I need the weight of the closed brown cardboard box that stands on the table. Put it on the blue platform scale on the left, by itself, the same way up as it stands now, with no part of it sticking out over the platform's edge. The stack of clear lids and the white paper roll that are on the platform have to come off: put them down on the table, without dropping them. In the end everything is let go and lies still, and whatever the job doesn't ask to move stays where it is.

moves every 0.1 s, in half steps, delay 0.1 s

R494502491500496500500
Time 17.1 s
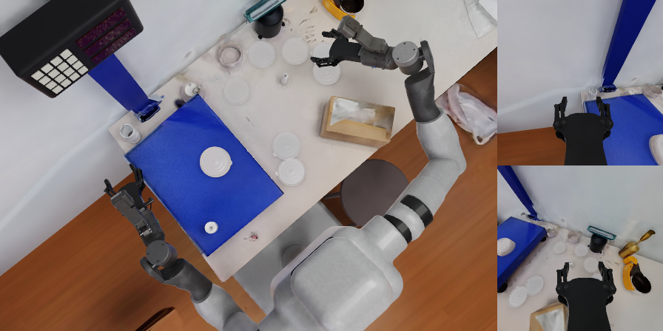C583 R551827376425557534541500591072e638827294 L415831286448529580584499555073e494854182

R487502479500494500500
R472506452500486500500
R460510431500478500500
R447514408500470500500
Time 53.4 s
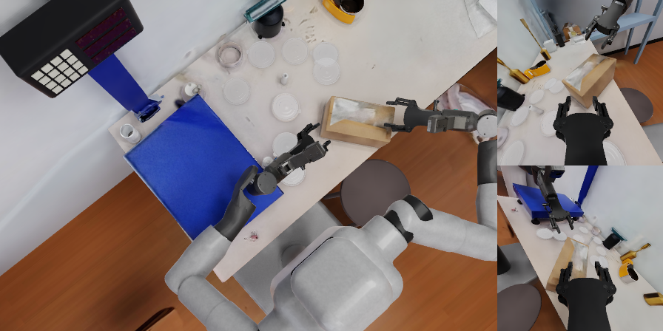C583 R608842329410537522504456590056e660810238 L560853319570539560555526420055e465826215

R573534477508520498500e494476452
R553542486508516498500e501470467
R525540488503510499500
R511536495501508498500
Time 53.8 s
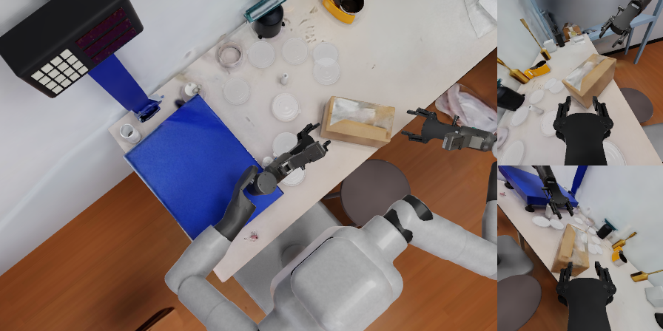C583 R619850326413536534514451586056e659807230 L560853319570539560555526420055e465826215

R502518501e506486502
R499504502e510480507
hold
hold
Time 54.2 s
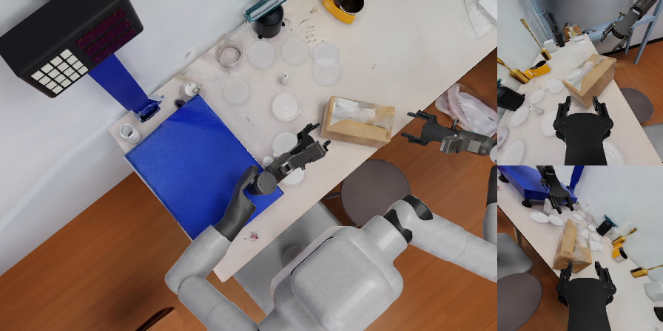C583 R619852326414537536515450585056e659805229 L560853319570539560555526420055e465826215

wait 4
R497512501 L502510504
R496522502 L504522508
R489544502e502506511 L511546512
R484560502499502502500e501512513 L516562518
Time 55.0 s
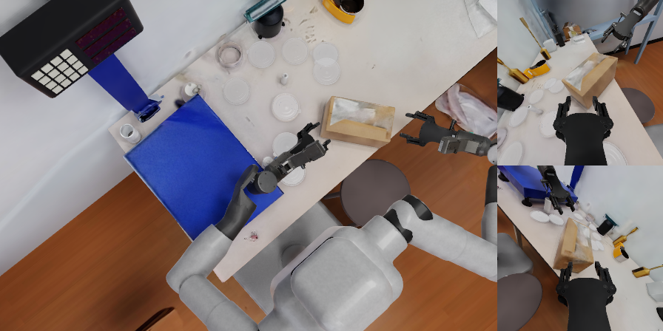C583 R618856327414536537515449585056e659807230 L561857321570539560555526420055e467827216

R477560499 L521560519
R473546501 L523548520
R472524505 L525528517
R472512505 L524514511
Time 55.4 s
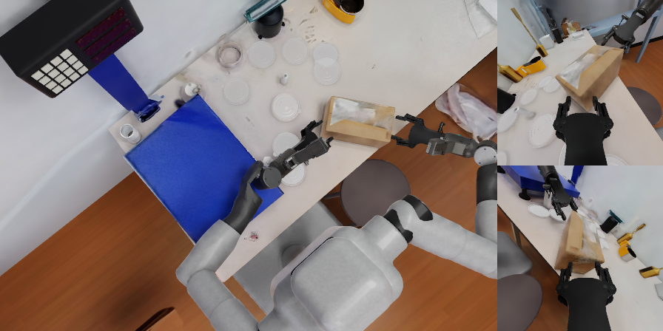C583 R614865327414536537516451586056e659810231 L566867324570539560555525420055e472830219

R476496503 L518498505
R478488500 L519488496
R484464499e506478495 L519464494
R488444499e510468490 L520442492
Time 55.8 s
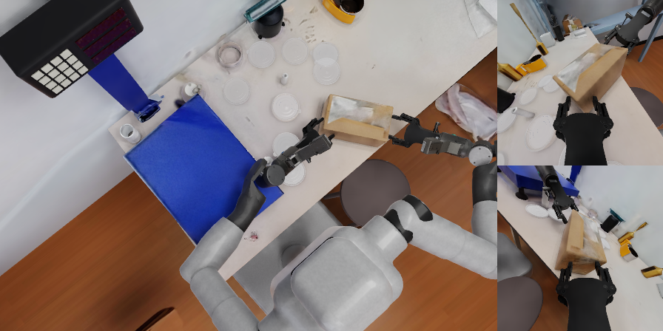C583 R612864327415537537517452586056e658810231 L566867326568541561556525421055e474829220

R492446502 L519438494504506498500
R490460500 L517450492504506498500
R491478499 L518468491504506498500
R491486499 L518480491502506497500
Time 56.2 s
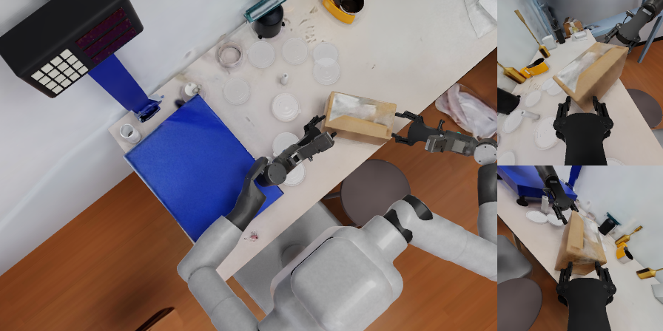C583 R612857327415537537517451586056e660806230 L566859326568541561556526421055e472828221

R489492498 L518486491
R488492499 L517486492
R488492499 L517486492
R490492500 L517486492
R490492500 L517486492
R490492500 L517486492
R490492500 L517486492
R490492500 L517486492
R490492500 L517486492
R490492500 L517486492
R490492500 L517486492
R486484503503494502500 L514480490501500498500
R482476505503490502500 L512472486501496498500
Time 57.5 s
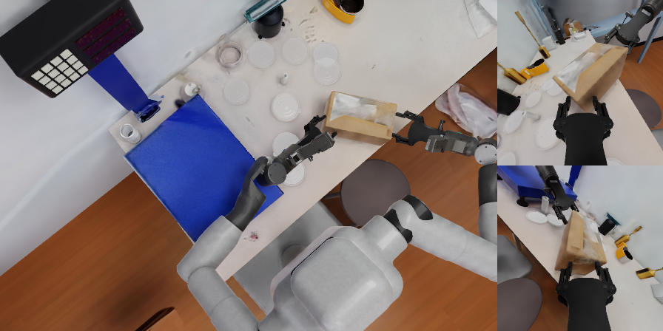C583 R611856327414537537516452586056e660805231 L566859326567541562556526421055e472828220

R469462513503482499500 L499452480504490498500
R457452517503476499500 L489442473503484495500
R435444517502474501500 L471434471503482495500
R422444515502472501500 L458436469502480497500
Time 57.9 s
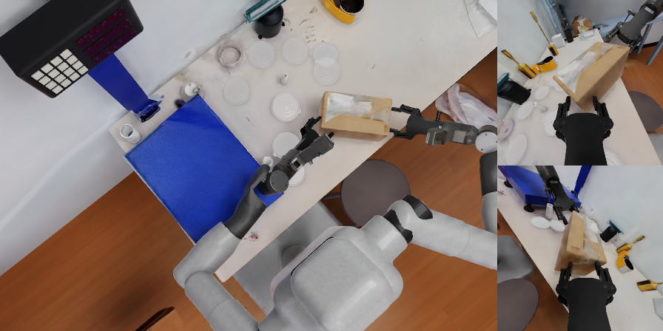C583 R605849330411537526505452587056e663803239 L560851323558541570566526430055e468829216

R407448512503472502500 L445440470504482498500
R401454507503474502500 L440446471505484496500
R395458501503476502500 L433454471503486495500
R393462497503478502500 L433458471502488497500
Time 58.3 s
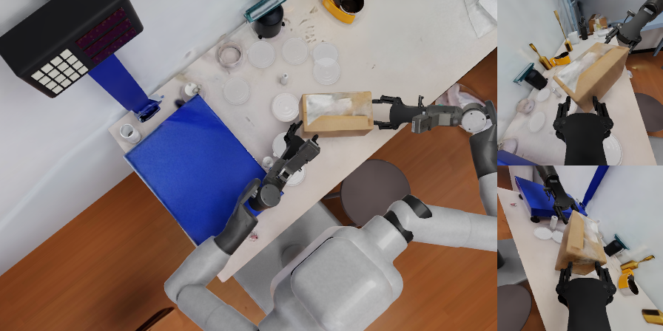C583 R588841333408537511491451587056e665801251 L544843319547541579576526441055e462829206

R389468492502480501500 L429462469502488497500
R390470488501480503500 L429464469502488497500e477500441
R389472482501482503500 L428468468504490498500e477498438
R388474479502484501500 L428470468504492498500
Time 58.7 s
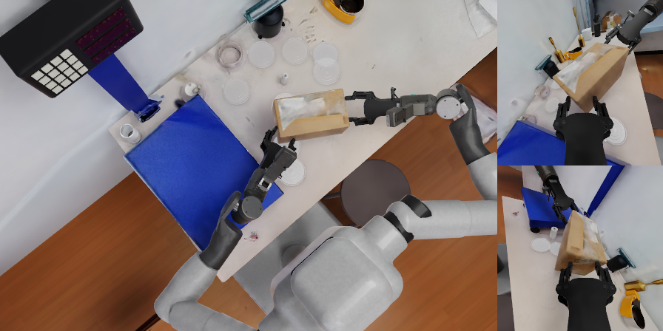C583 R568836333407537502483452586056e665801263 L526838314537541583583527450056e456828194

R387476474503484502500 L425472464502494497500
R388478470502482504500e483500571 L427474462502496497500
R390480466501484503500e480498571 L428478460501496498500
R391480462502486501500 L426478459503496499500
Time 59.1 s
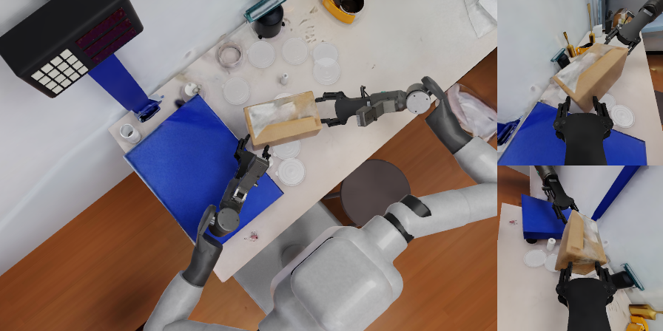C583 R547834330407537495476451584056e662799277 L507835308531541586586526456056e451823180

R392482456502486501500 L428480456504496498500e491478421
R393486451501486503500 L429484452502496497500e496476420
R396488446501486503500 L431488448
R400488441501488503500 L432488447502498497500
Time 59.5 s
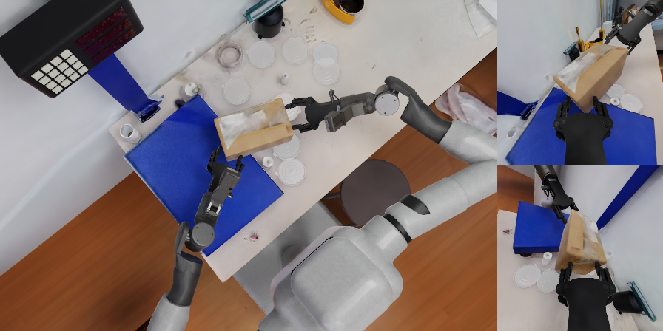C583 R527833324408537489471451582056e655792293 L488834299526540588588527461056e449817164

R402490434501488503500 L434492441501498498500
R406494429502488501500 L437496436503498499500
R412498423500488500500 L446498430503498499500
R417502419500486500500 L451502426501498498500
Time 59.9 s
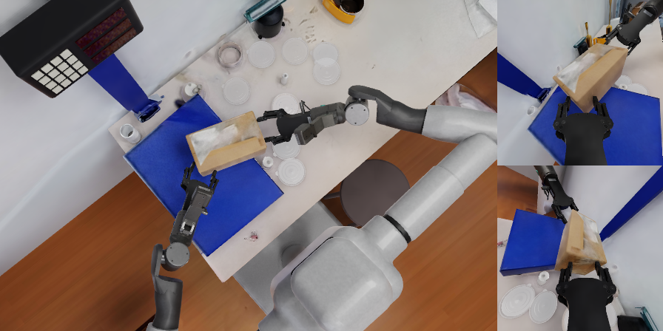C583 R508832314408536485468450581056e642781309 L470834287521540589590527467056e450805148

R428506414499486502500 L462508421501498498500
R434508412499484502500 L470512416501496498500
R450516420499484502500 L485522427499496497500
R462520431501486503500 L496528439501498498500
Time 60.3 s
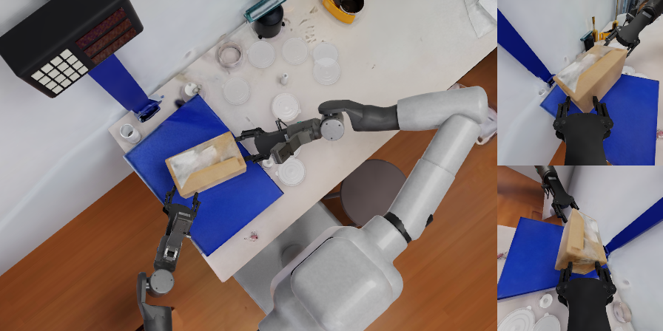C583 R495836300410537479462451578056e627774319 L459837271516540590592527472056e454791135

R478524454501490503500 L511528462501500498500
R486522467501492503500 L519528479
R494512481501494503500 L523514494
R496504485 L523504501504506498500
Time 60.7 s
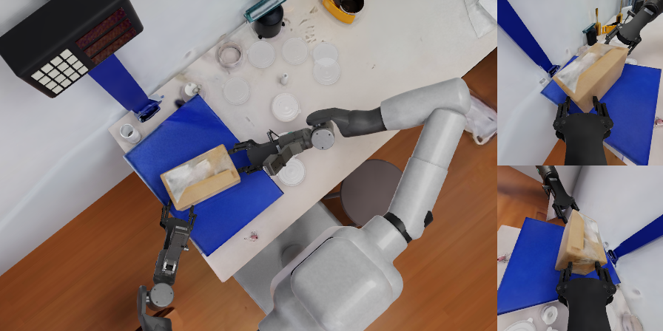C583 R493842296410536476460450577056e619774322 L458843266513540591593527475056e456785131

R497502486e499512502 L525502502502506497500
R498500484e502510501 L526502501501504496500
R501500484 L528500502501506496500
R501500484 L528500502501506496500
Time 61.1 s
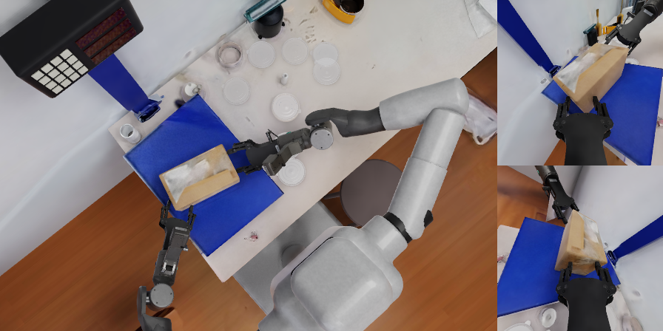C583 R492842296410536476460450577056e619776323 L457843266512540591593528475057e456785131

R501500484 L529500500501506496500
R501500484 L529500500501506496500
R501500484 L529500500501506496500
R501500484 L529500500501506496500
R501500484 L529500500501506496500
R501500484 L529500500501506496500
R501500484 L529500500501506496500
R501500484 L528500502499506497500
R501500484 L528502502499506497500
R503500485 L527500499502506497500
R506500487 L524500497502506497500
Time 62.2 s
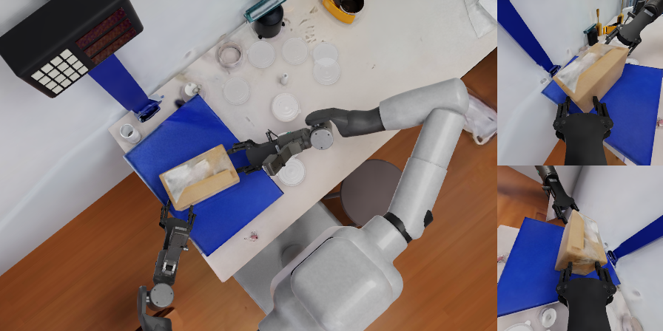C583 R492842296410536476460450577056e620776322 L457843266512540591593528475057e456785131

R513498492 L518500491501506496500
R519496496 L513498485499506497500
R529484503 L503488471
R537474510 L495478461
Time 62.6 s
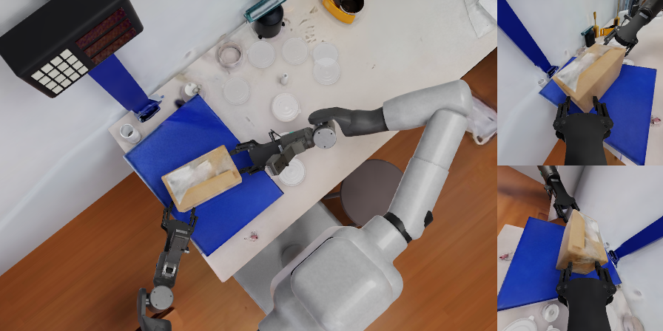C583 R496841296411536474458451576056e625776320 L459842263516539591593526473055e458780130

R543458512 L496464449
R548448508 L499454441
R548436504 L502444441
R549430502 L502438441
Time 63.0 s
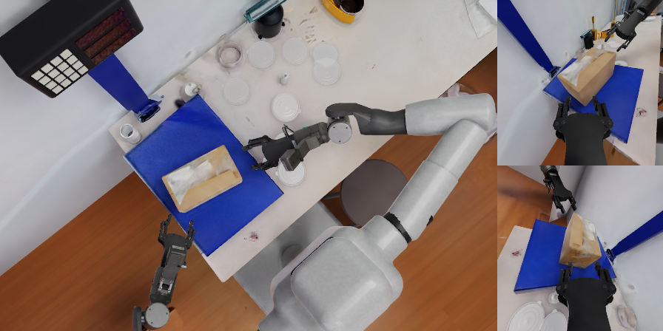C583 R506833298411537474458451576056e639780312 L458833252516539591593525473055e466765126

R540434501 L504442447
R532440503 L502450455
R522458500 L501466470
R513470502 L499478480e533502479
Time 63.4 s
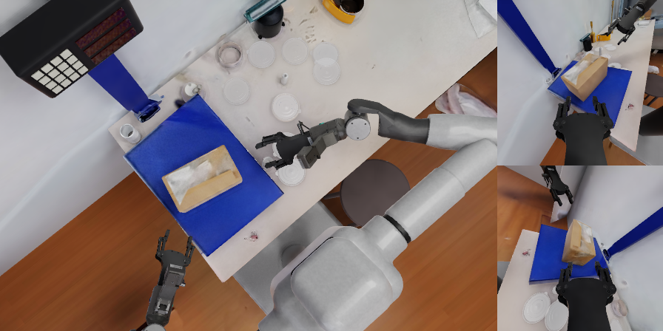C583 R513823298411536474458451576056e650786302 L459823243516539591593526473055e476753123

R507486500 L501490491e518514481
R502492501 L500492500
R498496499 L503498502
hold
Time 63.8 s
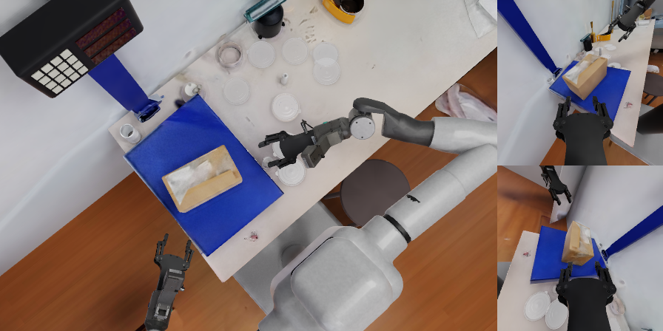C583 R514821298410536474458451576056e651788300 L459822242516539591593526473055e479753121

hold
hold
hold
hold
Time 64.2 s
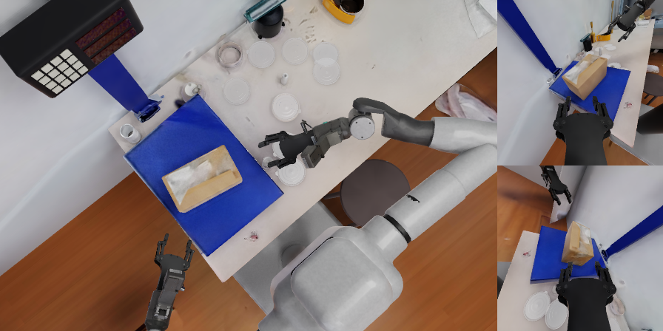C583 R514821298410536474458450576056e651788300 L459822242516539591593526473055e479753121

hold
hold
hold
hold
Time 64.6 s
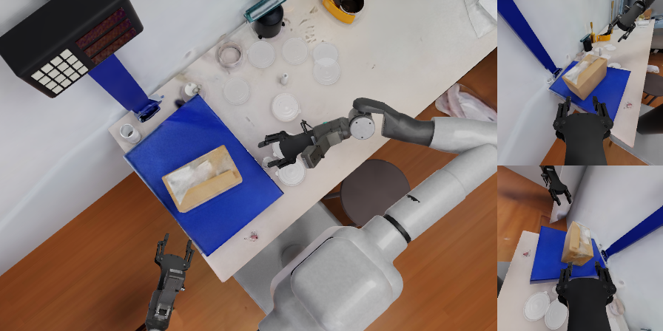C583 R514821298410536474458450576056e651788300 L459822242516539591593526473055e479753121

hold
hold
hold
hold
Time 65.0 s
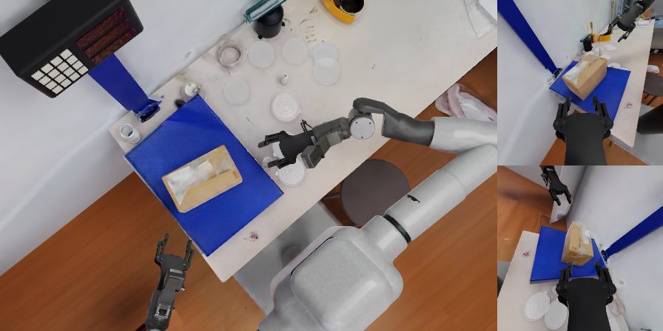C583 R514821298410536474458450576056e651788300 L459822242516539591593526473055e479753121

done
